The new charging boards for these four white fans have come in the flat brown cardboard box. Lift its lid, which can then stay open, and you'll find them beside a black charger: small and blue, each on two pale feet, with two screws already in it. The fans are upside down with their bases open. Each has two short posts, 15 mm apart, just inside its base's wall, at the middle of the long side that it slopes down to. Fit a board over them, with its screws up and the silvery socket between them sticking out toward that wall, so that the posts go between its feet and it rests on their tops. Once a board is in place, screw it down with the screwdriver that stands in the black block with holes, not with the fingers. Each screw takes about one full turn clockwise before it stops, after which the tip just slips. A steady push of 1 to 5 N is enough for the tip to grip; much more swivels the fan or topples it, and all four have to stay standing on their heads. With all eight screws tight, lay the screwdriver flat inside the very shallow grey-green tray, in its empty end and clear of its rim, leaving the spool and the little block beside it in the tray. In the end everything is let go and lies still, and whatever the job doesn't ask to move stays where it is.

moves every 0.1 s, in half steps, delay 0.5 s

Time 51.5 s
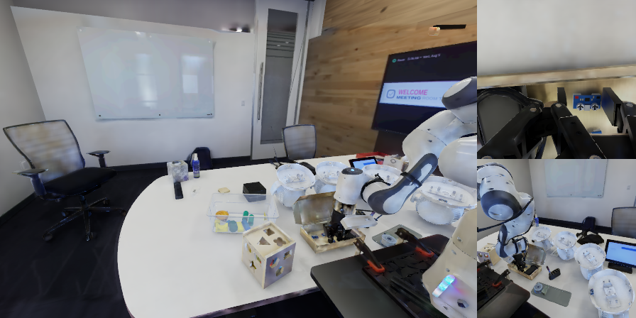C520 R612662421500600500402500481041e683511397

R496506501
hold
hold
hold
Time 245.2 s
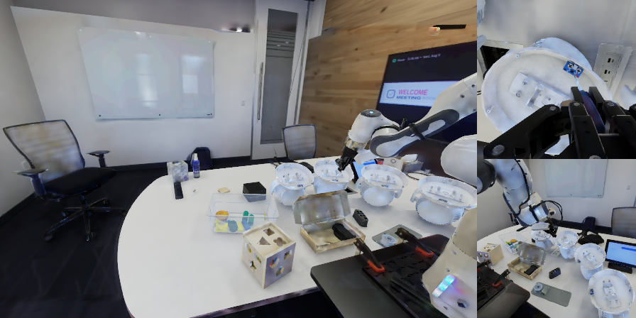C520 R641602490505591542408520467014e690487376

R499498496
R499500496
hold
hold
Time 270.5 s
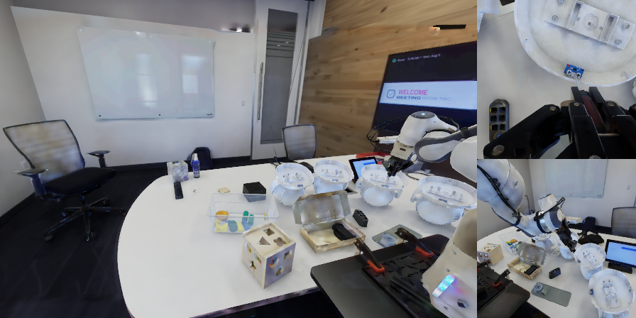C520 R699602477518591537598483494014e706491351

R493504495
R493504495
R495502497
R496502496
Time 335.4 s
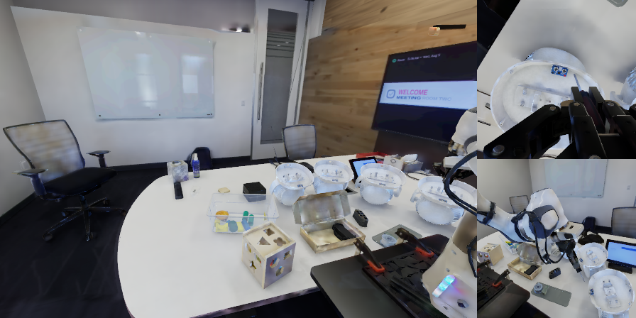C520 R736595443528593525419509558014e699479326

R522516531511502498490
R519516531511502498490
R519518531510502499490
R519518531510502499490
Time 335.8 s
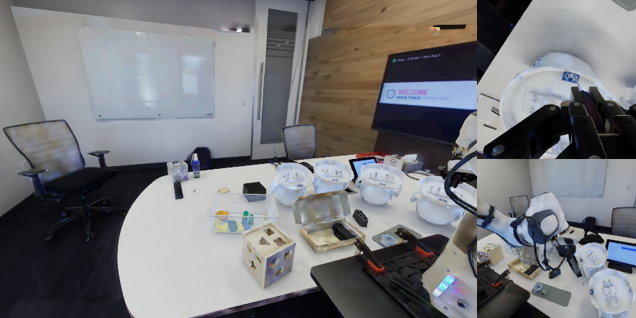C520 R739598440529593523420510559014e699479326

R517514531510502499490
R512508529510500499490
R511504528510500499490
R510502526508500501490
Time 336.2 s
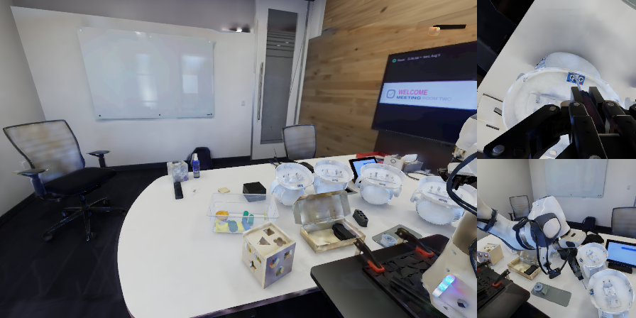C520 R741600440530592523420511559014e700481328

R510502526508500501490
R510502526508500501490
R507504523507500499490
R505504514
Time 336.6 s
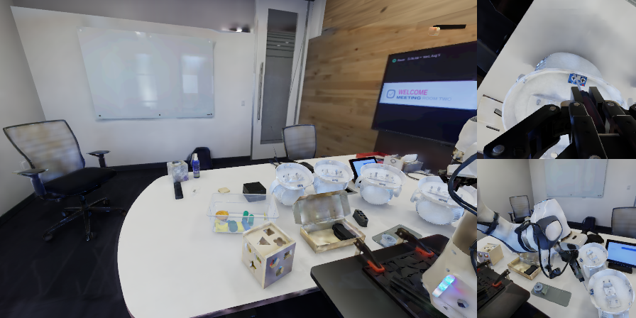C520 R742602441530592523421511560014e702482328

R502502509
hold
hold
hold
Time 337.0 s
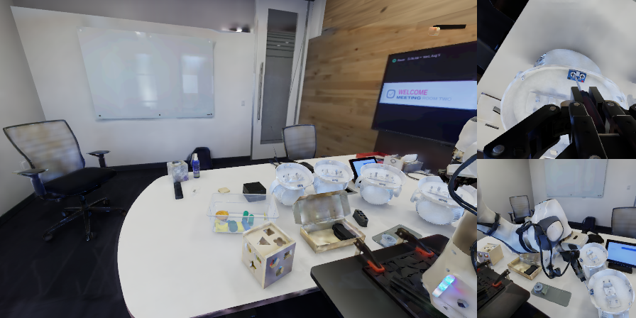C520 R743601443530592525421510560014e702483329

hold
hold
hold
hold
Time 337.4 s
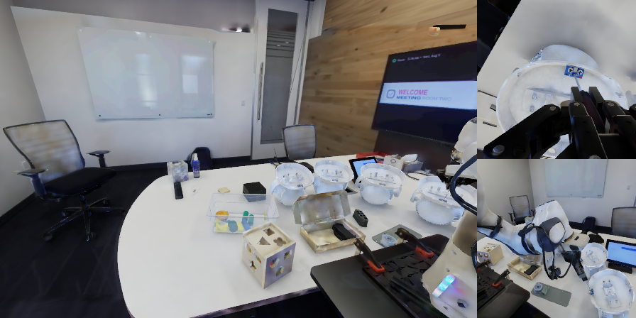C520 R743602444530591527421509560014e704484329

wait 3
R494500500497492497490
R490500504495482494490
R485500508491474492490
R485502508492478494490
R490502504481442485490
R496502498468408473490
R499502496458380465490
R499502496453366462490
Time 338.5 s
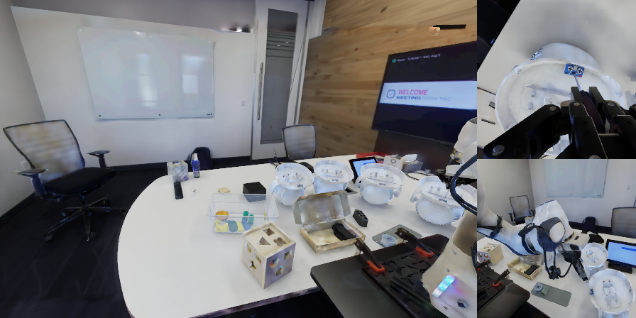C520 R743602445531591527419510558014e704484330

R499500496450360459490
R499500496450356459490
R499500496449356457490
R499500496449354457490
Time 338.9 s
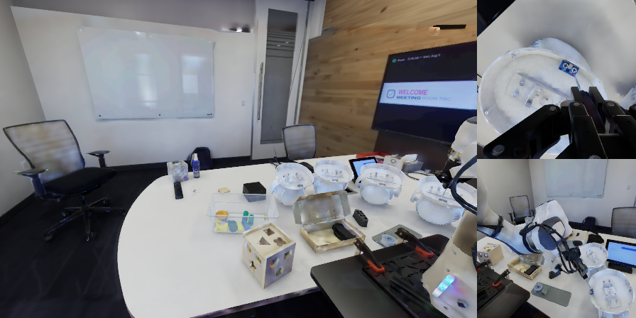C520 R742602446531591528407522530014e704484330

R497500497449354457490
R497500497449354457490
R497500497449354457490
R497500497449354457490
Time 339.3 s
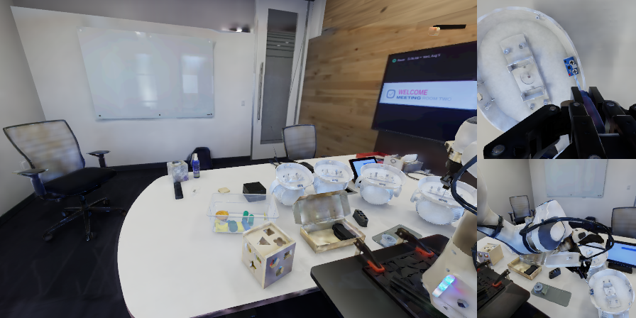C520 R742602446531591528417540461014e704484330

R497502497447354459490
R496502498447354459490
R496502498447354459490
R495502497447354459490
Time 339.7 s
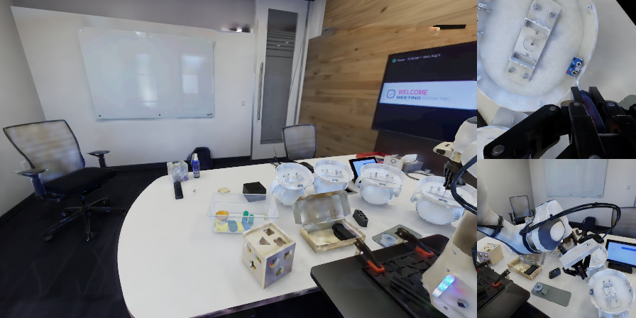C520 R742602446531591528475536410014e704484330

R495502497446354457490
R495502497446354457490
R495502497462394469490
R493502495476436482490
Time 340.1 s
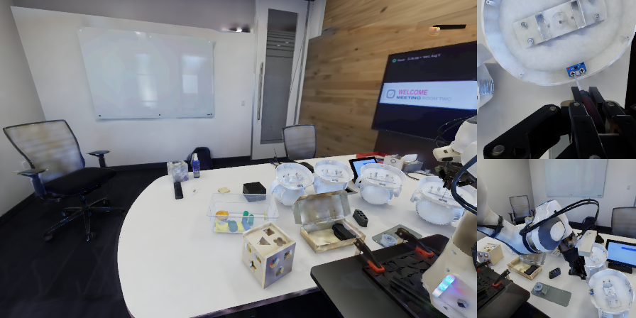C520 R742602446531591528547511412014e704484330

R495502494485468492490
R495502494492484497490
R495502494493492498490
R495502494494496500490
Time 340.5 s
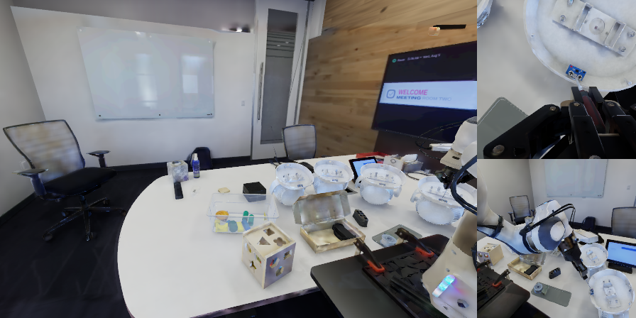C520 R742602446531591529591480464014e704484330

R495502494496496501490
R493502495
R496502496
R496504496
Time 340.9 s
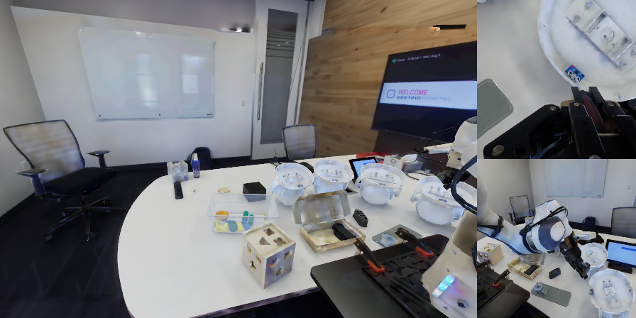C520 R742602446531591529595473483014e704484331

R497504497
R497504500
R497502500
hold
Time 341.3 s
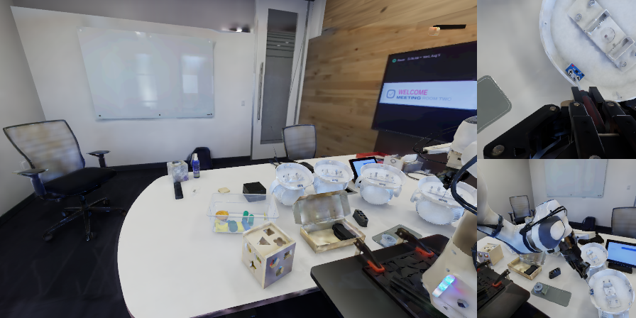C520 R742602446532591528595471486014e704484330

hold
hold
hold
R503504503e498496513
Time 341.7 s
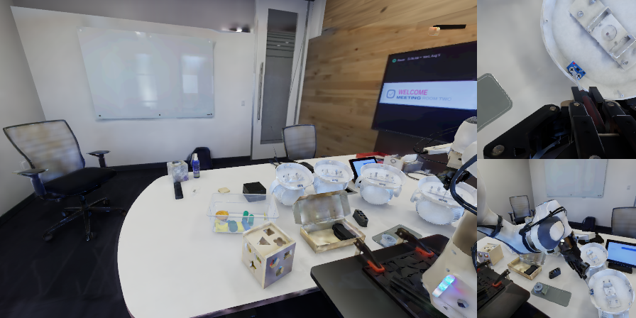C520 R742602445531591527595472486014e704485330

R505512509e497496527
R506516513e496496535
R506514513e495494534
R509506516
R510498515
R511496512
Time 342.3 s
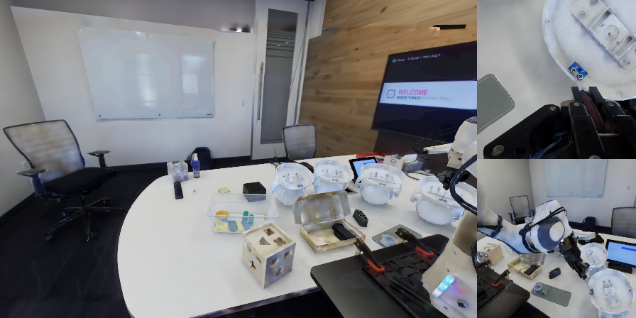C520 R741602445530591528595473486014e704485330

R511496509
R511498509
R509498508
R507498505
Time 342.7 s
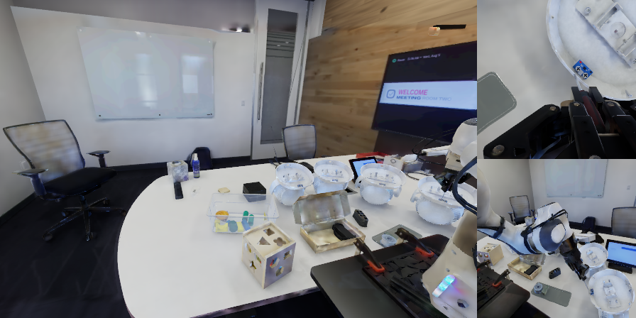C520 R741605446529592526595474486014e705485331

R504496502
R500496500
R499496499
hold
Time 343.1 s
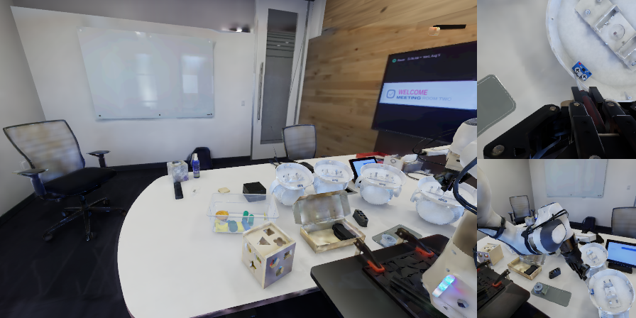C520 R741605447529592527596474486014e704485332

hold
R496500498
R496500498
R496500498
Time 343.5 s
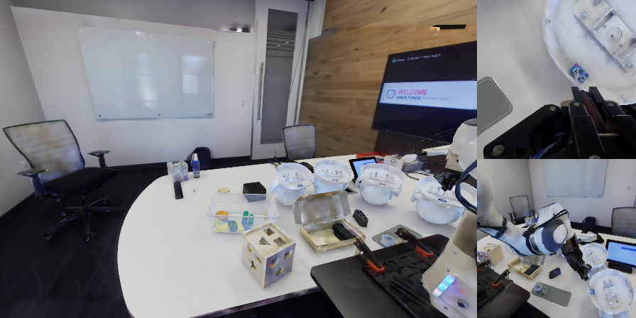C520 R742604447530591527595473486014e704485334

R496500498
R496500498
hold
hold
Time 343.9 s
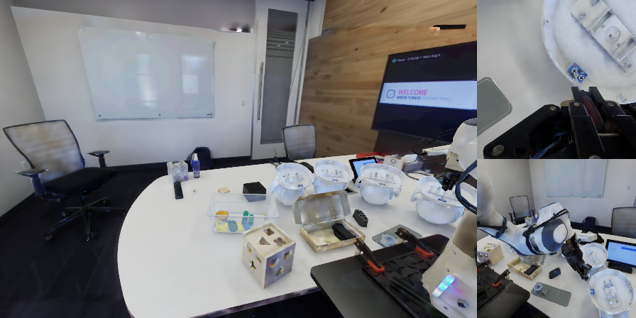C520 R743604447530591527595473486014e704484334

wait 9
R503506500
R504510502
R504510502
R504510502
R504510502
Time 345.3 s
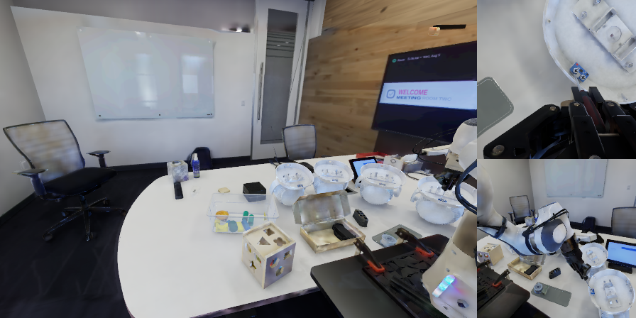C520 R742604447530591528595473486014e704484334

R504510502
R503510503
R501508504
R501508507
R501506507
R501506507
R502502506
R505500506
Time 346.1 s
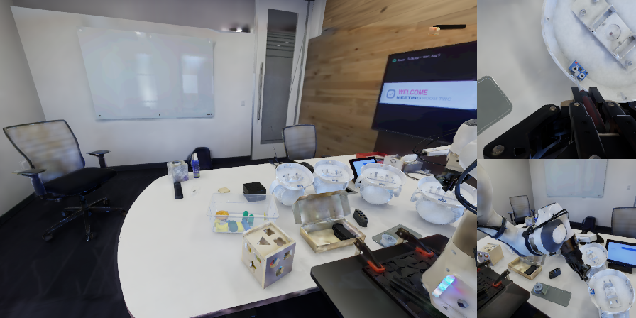C520 R742605446530591527595473485014e704484334

R505498503
R504498502
hold
hold
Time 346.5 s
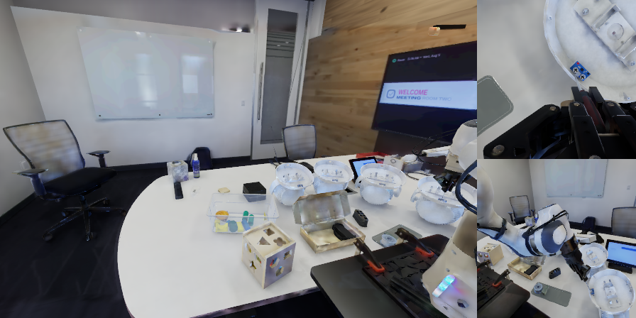C520 R742606447530591527595473486014e704485334

hold
R503500500
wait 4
R500502500512540511490
R501502499526582523490
R501500499536612532490
R501500499542628538490
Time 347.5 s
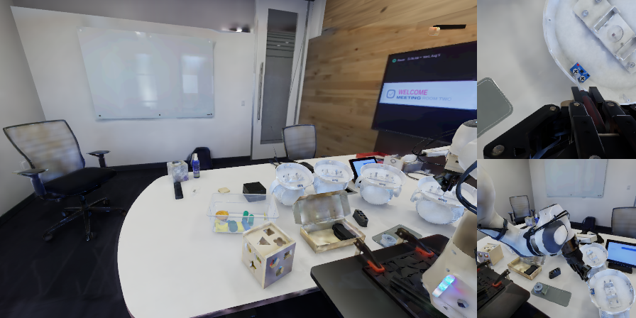C520 R743606447530591527595473486014e705485334

R501500499544634538490
R501500499546636540490
R500502497547638541490
R500502497547638541490
R500500497547638541490
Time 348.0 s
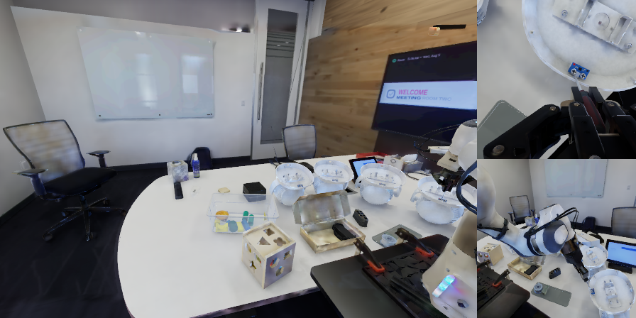C520 R743606447531591527584487448014e705485334

R500500497547638541490
R500500497547638541490
R500500497547638541490
R499500496547638541490
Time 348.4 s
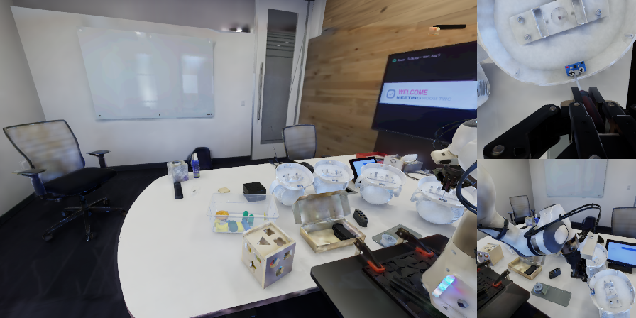C520 R743606447531591527522521405014e705485334

R497500497548638543490
R497500497548638543490
R497500497547636541490
R497500497547636541490
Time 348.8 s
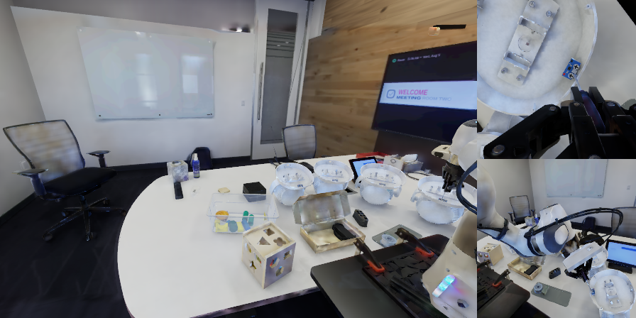C520 R743606447531591526459538417014e705485334

R497500497547636541490
R497500497549638540490
R496500496549638540490
R496500496549638540490
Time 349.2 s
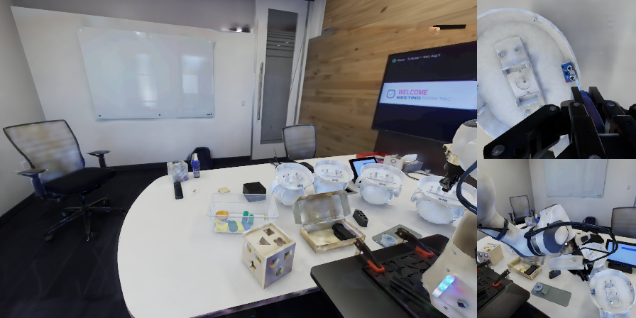C520 R743606447531591526410537476014e705485334

R496500496550640541490
R496500496550640541490
R496500496550640541490
R496500496550642541490
